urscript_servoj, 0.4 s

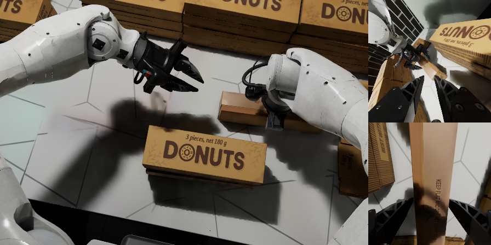R joints -161 67 127 -83 51 27 44, 457 -165 73, 1 -4 -100, 99 10 0, 74. L joints -13 -46 40 -85 -34 -42 -31, 439 44 194, -6 -83 -56, -65 46 -61, 22. Camera 106 -7 1073, 26 6 -96, 23 -97 0
servoj([-2.8045, 1.1631, 2.2125, -1.4552, 0.8936, 0.4709, 0.7602]) # right
rq_move(17) # right
servoj([-0.2339, -0.7993, 0.6986, -1.4776, -0.5901, -0.7293, -0.5428]) # left
rq_move(185) # left

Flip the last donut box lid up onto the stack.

servoj([-2.5960, 0.9988, 2.1765, -1.5644, 0.8560, 0.3749, 0.8579]) # right
rq_move(47) # right
servoj([-0.2493, -0.8229, 0.6977, -1.4682, -0.9052, -0.5701, -0.7358]) # left
rq_move(189) # left
